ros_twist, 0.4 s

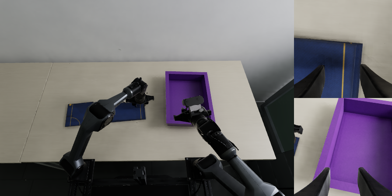R 239 -228 237, 69 11 -71, 15 -99 0, 35. L 367 6 39, 1 3 -100, 12 -99 -3, 44. Camera -102 -39 968, 49 0 -87, 0 -100 -1

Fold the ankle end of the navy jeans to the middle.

right_twist: {linear: {x: 0.000, y: 0.000, z: 0.000}, angular: {x: 0.00, y: 0.00, z: 0.00}}
right_gripper: {position: 0.036}
left_twist: {linear: {x: -0.003, y: 0.002, z: -0.040}, angular: {x: 0.00, y: 0.03, z: 0.01}}
left_gripper: {position: 0.040}
